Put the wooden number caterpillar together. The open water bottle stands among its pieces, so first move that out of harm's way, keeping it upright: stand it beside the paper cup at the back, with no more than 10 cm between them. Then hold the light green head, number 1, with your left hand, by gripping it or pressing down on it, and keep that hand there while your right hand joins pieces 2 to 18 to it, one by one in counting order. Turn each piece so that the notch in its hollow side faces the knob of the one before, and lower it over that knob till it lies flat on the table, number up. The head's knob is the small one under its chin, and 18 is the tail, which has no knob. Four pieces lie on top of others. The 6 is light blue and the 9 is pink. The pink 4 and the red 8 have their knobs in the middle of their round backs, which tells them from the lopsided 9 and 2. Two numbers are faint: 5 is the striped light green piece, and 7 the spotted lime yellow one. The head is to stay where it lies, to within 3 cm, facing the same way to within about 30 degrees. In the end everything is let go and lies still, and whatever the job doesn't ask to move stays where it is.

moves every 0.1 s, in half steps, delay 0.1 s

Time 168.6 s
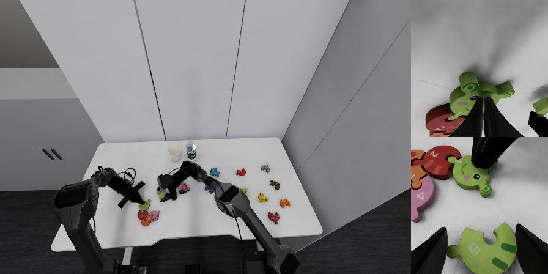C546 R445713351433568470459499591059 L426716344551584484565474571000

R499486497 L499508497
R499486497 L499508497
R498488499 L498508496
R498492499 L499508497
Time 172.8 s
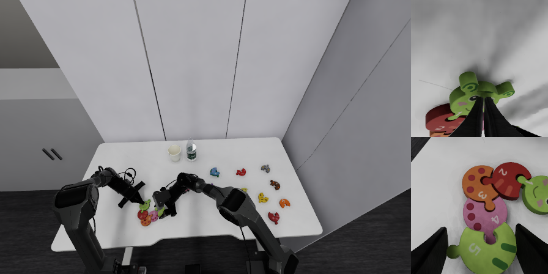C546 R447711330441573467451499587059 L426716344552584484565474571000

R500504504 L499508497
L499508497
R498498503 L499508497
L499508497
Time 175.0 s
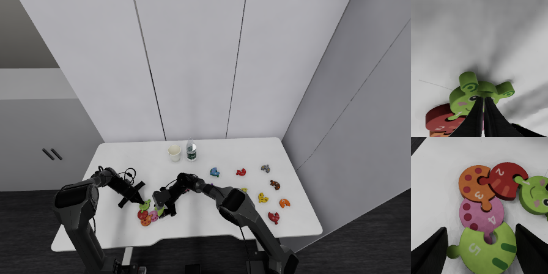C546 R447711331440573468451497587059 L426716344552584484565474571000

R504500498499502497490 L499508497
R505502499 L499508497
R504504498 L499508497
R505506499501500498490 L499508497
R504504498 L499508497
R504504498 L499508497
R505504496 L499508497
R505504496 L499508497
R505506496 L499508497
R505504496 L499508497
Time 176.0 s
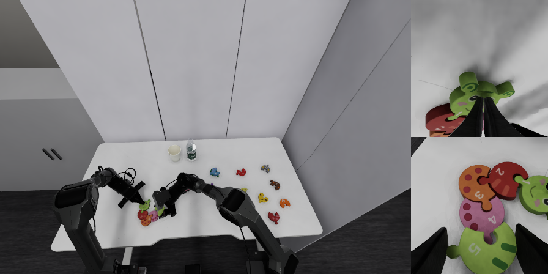C546 R447711331440573468451498587059 L426716344552584484565474571000

R504502498 L499508497
L499508497
L498508496
L499508497
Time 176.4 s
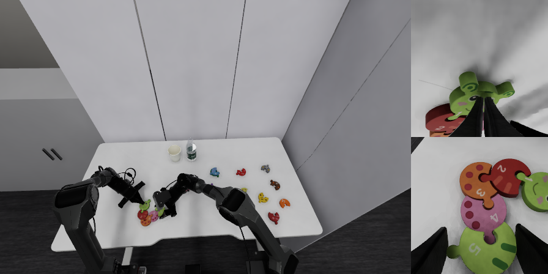C546 R447712331440574468452499588059 L426716344552584484565474571000

L499508497
L498508496
L498508496
L499508497
R501502498 L499508497
R501504498 L499508497
R500506500 L498508496
R498510499 L499508497
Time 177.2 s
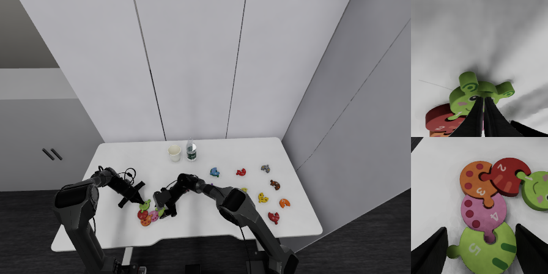C546 R447712331440574469452498588059 L426716344552584484565474571000

R498510499 L499508497
R500510500 L498508496
R498510499 L499508497
R498510499 L499508497
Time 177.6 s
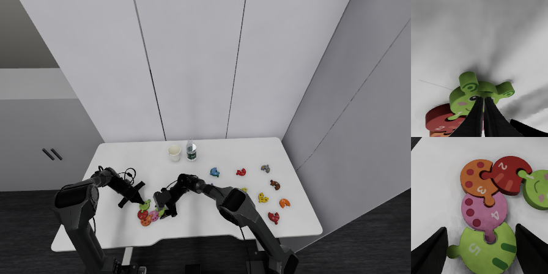C546 R448712331441574469451498587059 L426716344552584484565474571000

R498512499 L499508497
R498514499 L498508496
R498516499 L499508497
R499518497 L499508497
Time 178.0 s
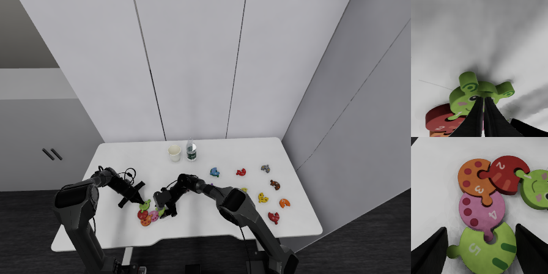C546 R447713331440574470452497587059 L426716344552584484565474571000

R499518497 L499508497
R499516497 L499508497
R499514497 L499508497
R498512496 L499508497
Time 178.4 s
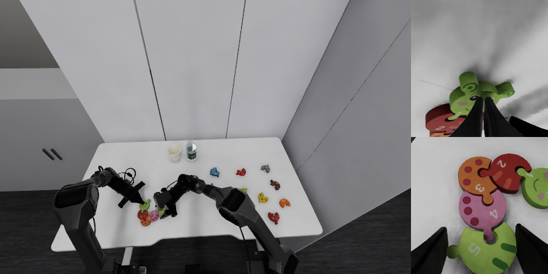C546 R447713331440574470451497587059 L426716344552584484565474571000

R498512496 L498508496
R498510499 L499508497
R498506499 L499508497
L499508497
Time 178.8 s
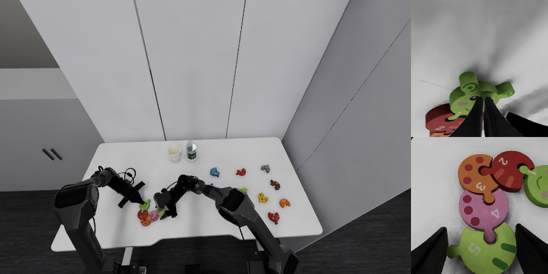C546 R447715331440574469452498588059 L426716344552584484565474571000

L499508497
L499508497
R499502502498500503490 L499508497
R501506503497500505490 L499508497
R500506500495500509490 L499508497
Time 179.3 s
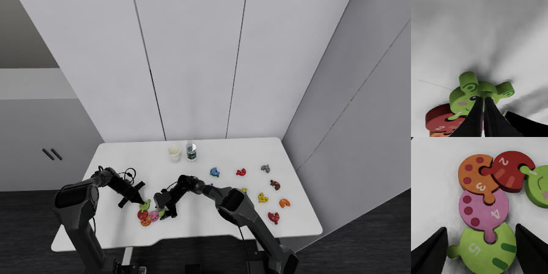C546 R447715331440574469452498588059 L426716344552584484565474571000

R503506502493500508490 L499508497
R503506502494500506514 L498508496
R504504500496500502508 L499508497
R505502499 L499508497
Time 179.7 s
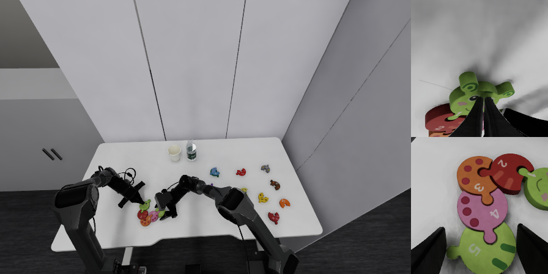C546 R447716331437570467452498588062 L426716344552584484565474571000

R506502501 L499508497
R506502501 L499508497
R506500501 L498508496
R504500500 L499508497
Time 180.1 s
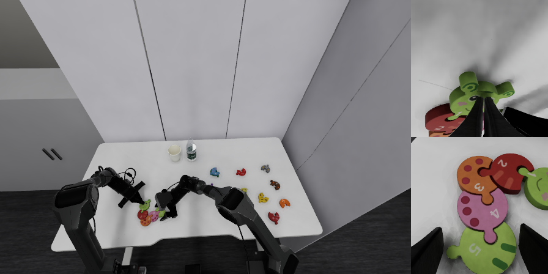C546 R447716331436570467452498588067 L426716344552584484565474571000

R504492498 L499508497
R502484497502500501500 L499508497
R501470498502500504500 L498508496
R500454500506500506500 L499508497
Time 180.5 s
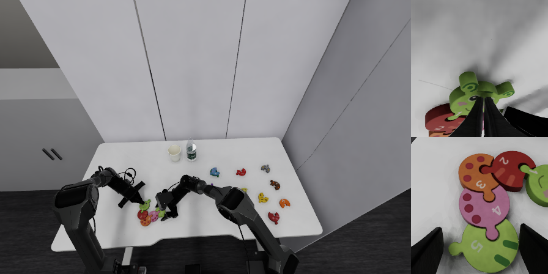C546 R447716331437570466452499588067 L426716344552584484565474571000

R505452508502506501500 L499508497
R512460514499512495500 L498508496
R525470524490522485500 L499508497
R536476529487530476500 L499508497
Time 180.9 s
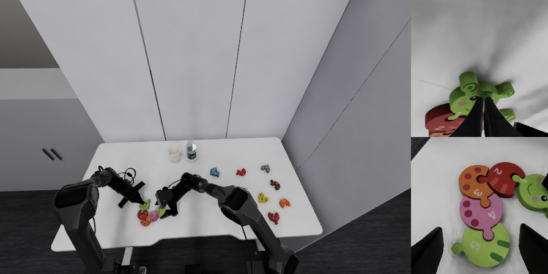C546 R448710332436570469455499589067 L426716344552584484565474571000

R543478533486536473500 L498508496
R544478536484538472500 L498508496
R544482536486540473500 L499508497
R544484536487542471500 L499508497
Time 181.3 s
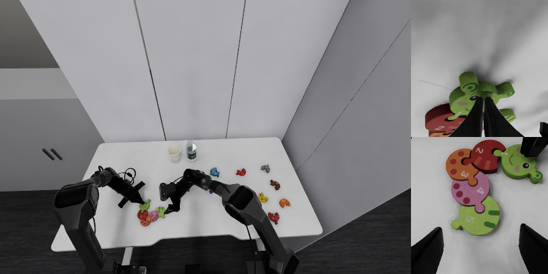C546 R454708336440575473471510595067 L426716344552584484565474571000

R541486536489542472500 L499508497
R541488536489542472500 L498508496
R540490538492542474500 L499508497
R539486540494544475500 L499508497
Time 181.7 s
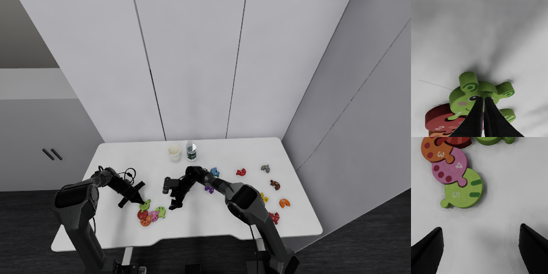C546 R462708342449583479499523597067 L426716344552584484565474571000

R537484543497546477500 L499508497
R537482543496546479500 L498508496
R537482543498546480500 L499508497
R537482543500546481500 L499508497
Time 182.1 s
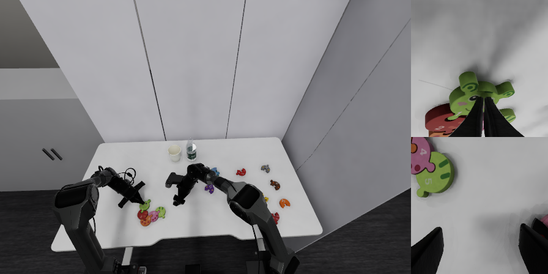C546 R468709347457589486526527593067 L426716344552584484565474571000

R536482545502548480500 L498508496
R536482545504548481500 L498508496
R536482545506550482500 L499508497
R536482545508550484500 L499508497
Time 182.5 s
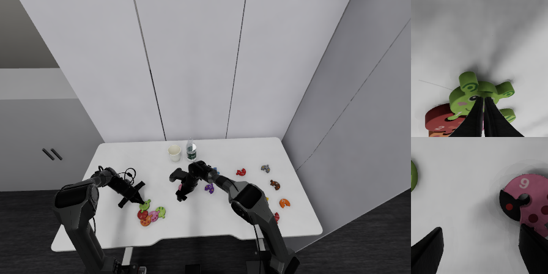C546 R475709352466594494551524582067 L426716344552584484565474571000

R536482545508550484500 L499508497
R536482545509550485500 L498508496
R536480545510550487500 L499508497
R535480547512550488500 L499508497
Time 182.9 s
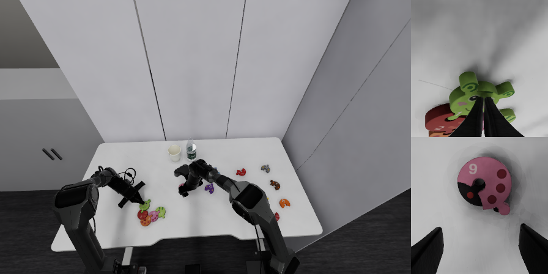C546 R481709357477597502574516566067 L426716344552584484565474571000

R535480547513550489500 L498508496
R535480547514550488500 L499508497
R536480545516550489500 L499508497
R536478545518550490500 L498508496
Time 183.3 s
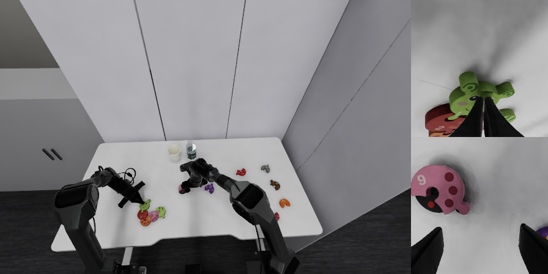C546 R487709362487598511590507544067 L426716344552584484565474571000

R536480545520550491500 L499508497
R536482545519550492500 L499508497
R536482545520548493500 L498508496
R536482545523548493500 L498508496
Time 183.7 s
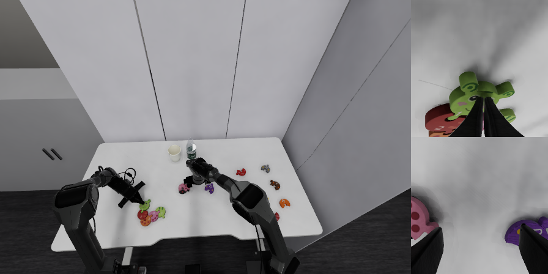C546 R494709367497598520598499518067 L426716344552584484565474571000

R536484545525548494500 L499508497
R539486544525550494500 L499508497
R537488543525548494500 L499508497
R538492541525548494500 L498508496
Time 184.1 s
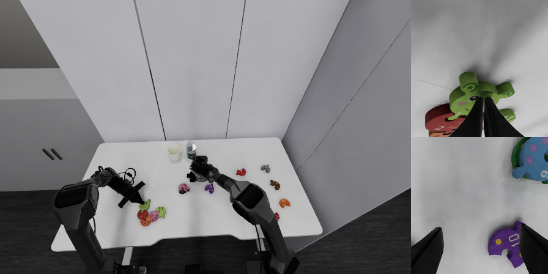C546 R499707372506596529600495495067 L426716344552584484565474571000

R540494542526548495500 L498508496
R539492544528546496500 L499508497
R537492543530544497500 L499508497
R535492539530540497500 L498508496
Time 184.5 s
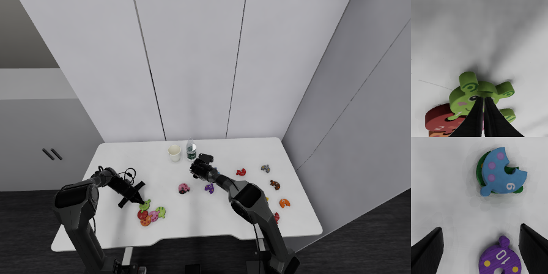C546 R506708378520591537594494466067 L426716344552584484565474571000

R527492533524532498500 L498508496
R523492528520524498500 L499508497
R521494524518520497500 L499508497
R519494523517518499500 L498508496
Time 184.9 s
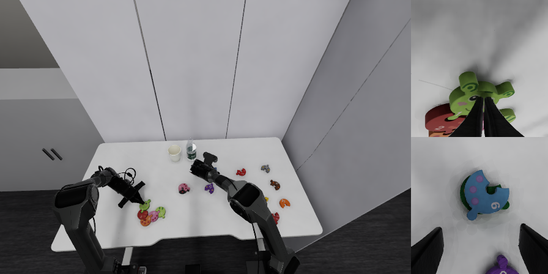C546 R511708382527586542586497450067 L426716344552584484565474571000

R517494522517518499500 L498508496
R518494520515516498500 L499508497
R518496520514514497500 L499508497
R515496518511510497500 L499508497
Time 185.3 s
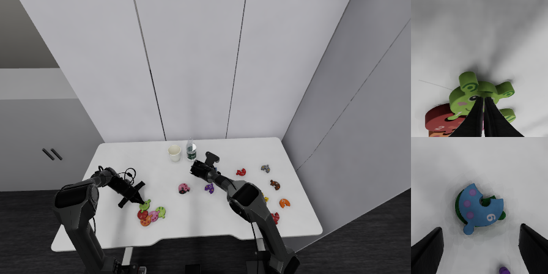C546 R513708384532584545581501442067 L426716344552584484565474571000

R510494515508506498500 L498508496
R504492512505504499500 L498508496
R501492510505502499500 L499508497
R501490510505500499500 L499508497
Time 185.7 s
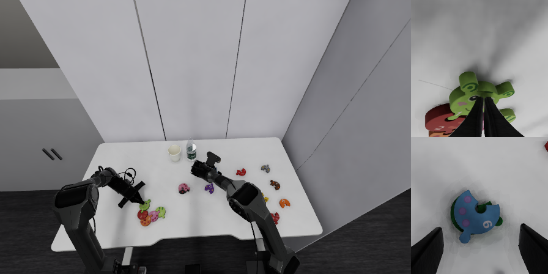C546 R515708385534583545579501439067 L426716344552584484565474571000

R498490511507500500500 L499508497
R499490509 L498508496
R499492506 L498508496
R495496504 L499508497
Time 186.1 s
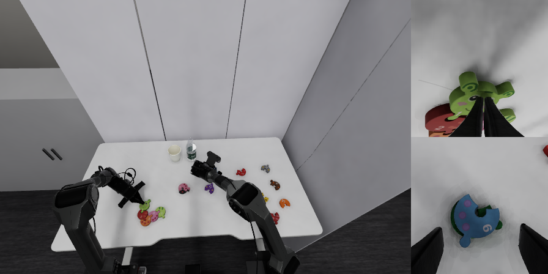C546 R515708385535581546579501439067 L426716344552584484565474571000

R496498502 L499508497
R496498502 L498508496
L498508496
L499508497
L499508497
L498508496
L498508496
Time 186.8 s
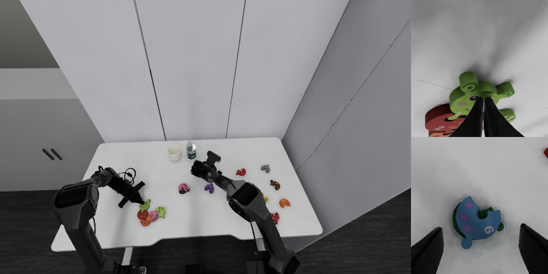C546 R515707386535581547579502439067 L426716344552584484565474571000

L499508497
L499508497
R505502508500504500495 L499508497
R511504516500508500495 L498508496
R520518528500514500500 L498508496
R532534533497518498500 L499508497
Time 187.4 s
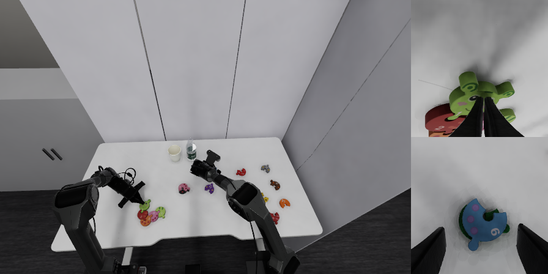C546 R514707387534581548579504439063 L426716344552584484565474571000

R531534523495516497500 L499508497
R524530507493512496500 L498508496
R515526498493506496500 L498508496
R509520493495504497500 L499508497
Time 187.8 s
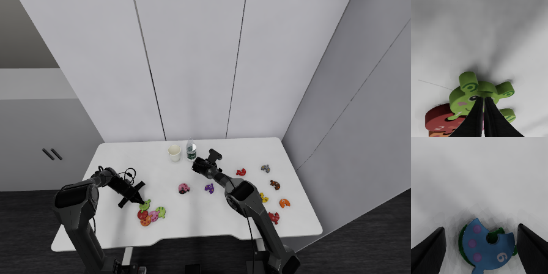C546 R517711392537581546575503434063 L426716344552584484565474571000

R509518493494504499500 L499508497
R508514495494504499500 L499508497
R508510495496504500500 L499508497
R509508493496504500500 L498508496
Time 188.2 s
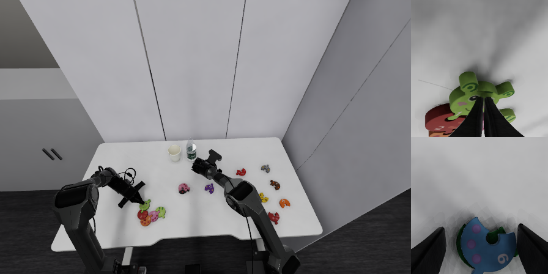C546 R517713392538581545575502434063 L426716344552584484565474571000

R509508493497504498500 L498508496
R509508493497504498492 L499508497
R509508493497504498492 L499508497
R509506493497504498485 L498508496
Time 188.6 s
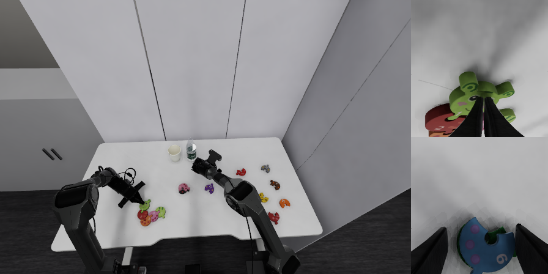C546 R517713392538581545575502433058 L426716344552584484565474571000

R508506495497504498485 L498508496
R505504496498502499485 L498508496
R504504498498502499485 L499508497
R503502499497500501492 L499508497
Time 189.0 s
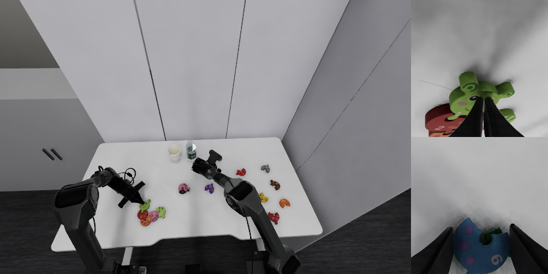C546 R518713392539581544574501433048 L426716344552584484565474571000

R503502499498500499492 L498508496
R501494498500500500492 L498508496
R501486498 L499508497
R501472498503500502490 L499508497
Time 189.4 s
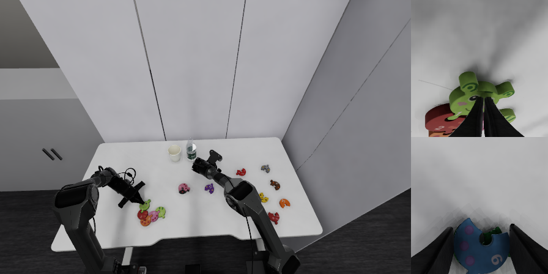C546 R518713392539581543573501432048 L426716344552584484565474571000

R501458498506500506490 L498508496
R500462500506500506490 L498508496
R498470503505498503490 L499508497
R496482502 L499508497
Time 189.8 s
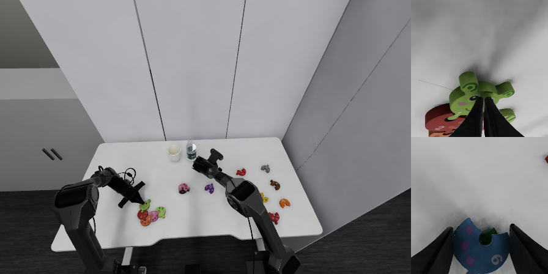C546 R519710391538581544573503431048 L426716344552584484565474571000

R496488502 L498508496
R496488502 L498508496
R496488502 L498508496
R497488501 L499508497
R497490501 L499508497
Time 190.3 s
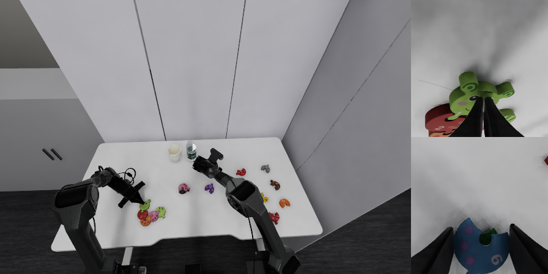C546 R519709391538581544573503431048 L426716344552584484565474571000

R496494502 L498508496
R496498502 L498508496
R496500502 L499508497
L499508497
R496500502 L498508496
L498508496
L499508497
L499508497
R492498493497494501490 L499508497
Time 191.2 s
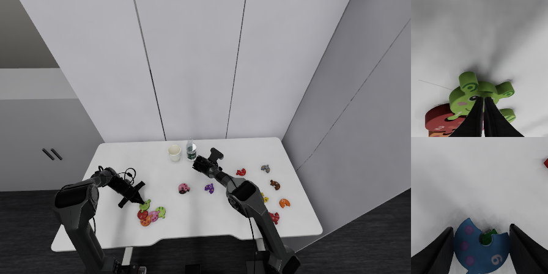C546 R519708392538581545573504432048 L426716344552584484565474571000

R483496485497490501490 L498508496
R471492471493478500490 L498508496
R457490458490470501490 L499508497
R446492447486460501490 L499508497
R438494440483456501490 L498508496
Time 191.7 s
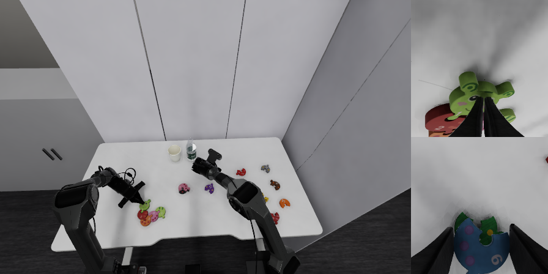C546 R515707388533582546580501440048 L426716344552584484565474571000

R436500436483452501490 L498508496
R434502435485452502490 L499508497
R434504435485452502490 L499508497
R434504435486450503490 L498508496
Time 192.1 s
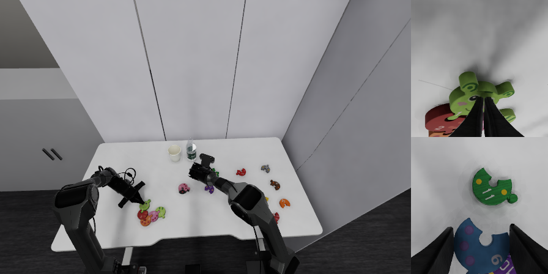C546 R505706378521586546593497463048 L426716344552584484565474571000

R432502434487450502490 L498508496
R432502434489450503490 L499508497
R431502433491450504490 L499508497
R432502431491450504490 L498508496
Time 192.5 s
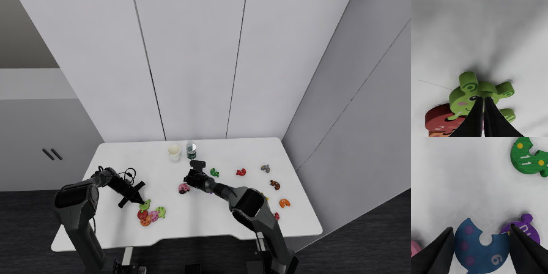C546 R495706368508589545599497490048 L426716344552584484565474571000

R432502431492450505490 L498508496
R432502431493450503490 L499508497
R432502431495450504490 L499508497
R430500430497450505490 L498508496
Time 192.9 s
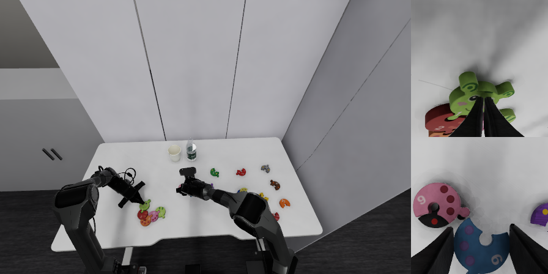C546 R485706359496590542599498514048 L426716344552584484565474571000

R430500430497452505490 L498508496
R430498430498452508490 L499508497
R451500450497466505490 L499508497
R451500450499466506490 L498508496
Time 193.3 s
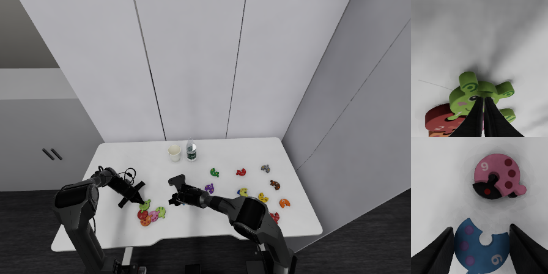C546 R473707347482591538590500543048 L426716344552584484565474571000

R447498445500462507490 L498508496
R457498455501470505490 L499508497
R449498449500468507490 L499508497
R443498443502464508490 L498508496
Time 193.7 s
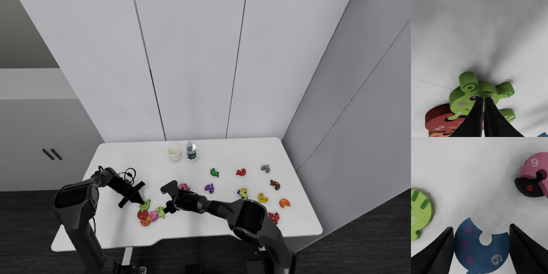C546 R466707340473590534581501559048 L426716344552584484565474571000

R455498454501470505490 L498508496
R453498451503468507490 L498508496
R453500451503470507490 L499508497
R453500453502472508490 L499508497
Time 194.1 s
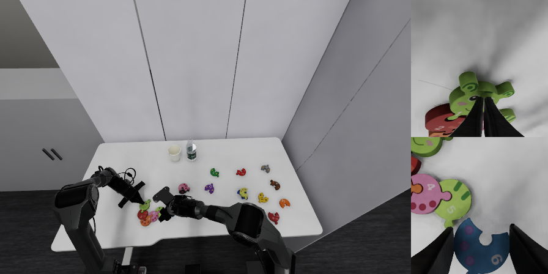C546 R459706333465588531569502573048 L426716344552584484565474571000

R457502455502474508490 L498508496
R463504461501478505490 L498508496
R468506467500482504490 L499508497
R478508478499488502490 L499508497
